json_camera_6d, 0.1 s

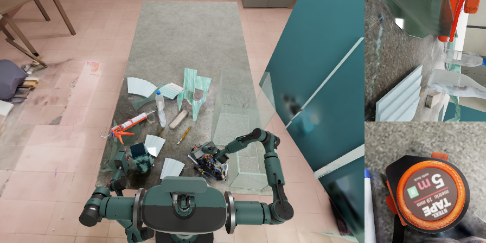R 105 199 1400, -27 11 95, 82 -49 29, 86. L -382 214 1359, 7 -58 81, -2 -81 -58, 86. Camera 1357, -1 -53 -85
{"right": {"position": [0.105, 0.199, 1.400], "rotation": [-0.498, -0.866, -0.039, 0.823, -0.486, 0.295], "gripper": 0.086}, "left": {"position": [-0.382, 0.214, 1.359], "rotation": [-0.998, -0.025, 0.064, -0.017, -0.812, -0.583], "gripper": 0.086}}

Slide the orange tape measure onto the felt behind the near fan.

{"right": {"position": [0.105, 0.206, 1.411], "rotation": [-0.490, -0.871, -0.038, 0.828, -0.478, 0.293], "gripper": 0.086}, "left": {"position": [-0.382, 0.212, 1.357], "rotation": [-0.998, -0.024, 0.064, -0.018, -0.812, -0.584], "gripper": 0.086}}
